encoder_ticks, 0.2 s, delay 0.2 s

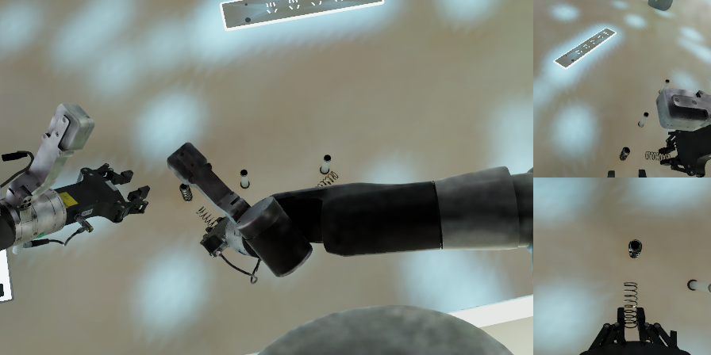R joints 71 20 -98 -96 121 28 -56, 398 72 53, 35 28 -89, 55 -84 -4, 15. L joints -105 66 126 -102 -80 19 -25, 449 180 169, 34 -65 -68, -81 -57 13, 29. Camera 114 48 1079, 32 -6 -94, -19 -98 0
2861,2276,936,950,3419,2368,1416,15,859,2800,3477,889,1142,2265,1759,29

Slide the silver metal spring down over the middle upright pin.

2873,2420,897,851,3192,2329,1645,0,902,2654,3424,1039,1147,2304,1554,29
